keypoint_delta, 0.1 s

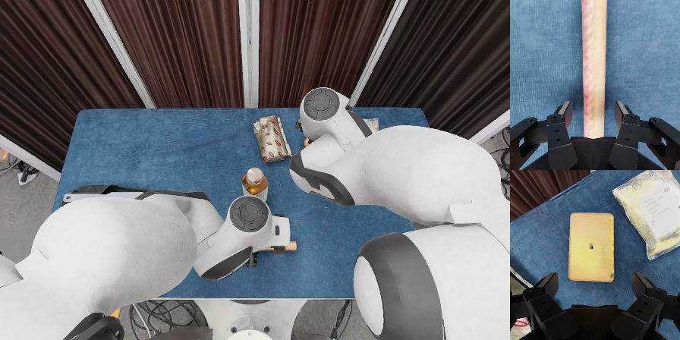R 186 798 440, 19 94 29, 84 0 -55, 85. L -13 856 142, 0 100 0, -2 0 -100, 50. Camera 883, -1 92 39, 100 1 0

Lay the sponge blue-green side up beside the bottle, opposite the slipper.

R500500500496500502504500498 L500489501499500504499500495
